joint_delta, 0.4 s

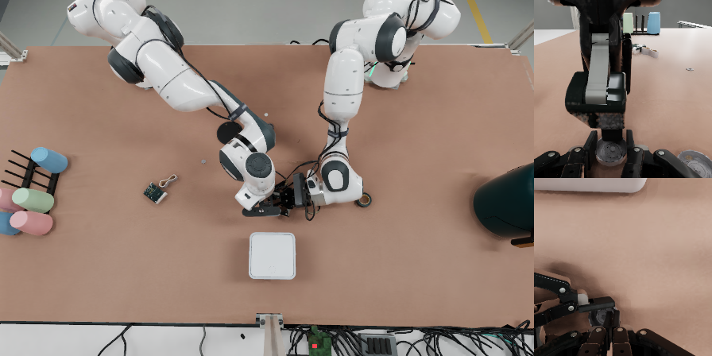R joints 35 62 10 -59 -11 121 44, 579 -7 25, 1 -1 -100, 4 -100 1, 5. L joints -57 65 34 -91 -129 105 138, 579 3 14, 5 -94 -34, -100 -5 0, 35. Camera 855 22 1061, -33 -1 -94, -1 100 -1

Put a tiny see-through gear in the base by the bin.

R504524503544503475488495 L501500500501500500499465
